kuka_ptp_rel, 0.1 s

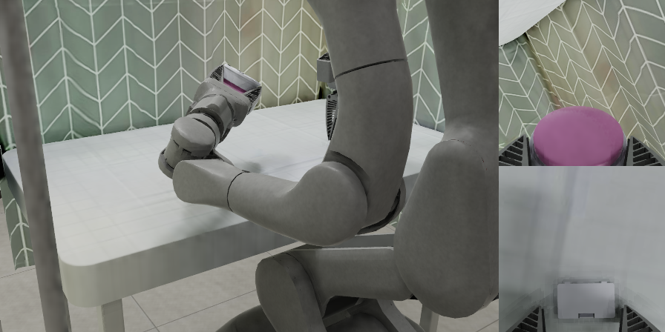R joints 52 -40 -148 -119 49 -36 34, 418 -215 26, 0 0 -100, 98 18 0, 63. L joints 95 2 -10 -110 -174 32 50, 467 50 183, 68 -73 13, 61 65 46, 80. Camera -476 648 427, 78 -52 -36, -55 -83 1

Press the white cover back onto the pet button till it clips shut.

R: PTP_REL {A1 -0.19, A2 0.06, A3 0.01, A4 0.11, A5 -0.01, A6 0.02, A7 -0.10}
R: GRIP(64.4)
L: GRIP(40.2)
